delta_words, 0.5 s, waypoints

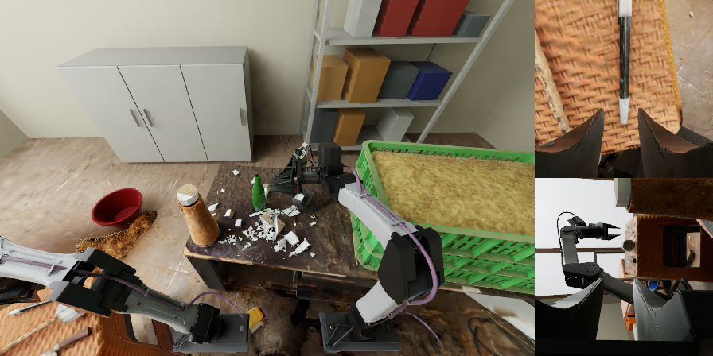R 11 481 441, -97 18 18, 20 97 10, 28. L -641 604 157, -41 90 -15, -36 -1 93, 30. Camera 802, -1 71 70, 100 1 0

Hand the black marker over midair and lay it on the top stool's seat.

R right 0 tipaway 0 open 1 L right 5 up 30 near 4 tipnear 3 ccw 1 tipleft 6 open 1
